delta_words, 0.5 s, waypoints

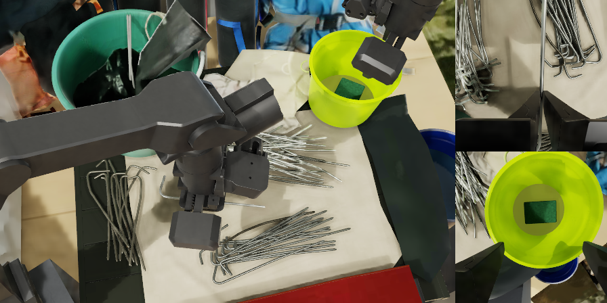R 230 604 475, -11 99 7, 50 -1 87, 76. L -28 672 267, 5 100 0, -12 0 -99, 2. Camera 768, 0 89 46, 100 0 0

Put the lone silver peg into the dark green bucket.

R right 20 up 28 near 17 tipaway 4 cw 4 tipleft 7 open 1 L left 32 up 117 away 44 tipaway 3 ccw 31 tipright 17 close 2
